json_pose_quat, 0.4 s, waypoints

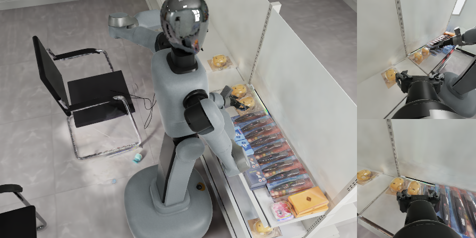R 413 157 101, 79 27 -55, 33 -94 0, 89. L 260 503 212, 53 -52 -67, -70 -72 -1, 102. Camera -308 -945 1432, 19 62 -76, 96 -29 0
{"right": {"position": [0.413, 0.157, 0.101], "rotation": [0.078, -0.868, -0.147, -0.469], "gripper": 0.089}, "left": {"position": [0.260, 0.503, 0.212], "rotation": [0.151, 0.846, -0.346, 0.378], "gripper": 0.102}}

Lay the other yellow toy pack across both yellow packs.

{"right": {"position": [0.379, 0.000, 0.129], "rotation": [0.131, -0.831, -0.218, -0.495]}, "left": {"position": [0.259, 0.503, 0.212]}}
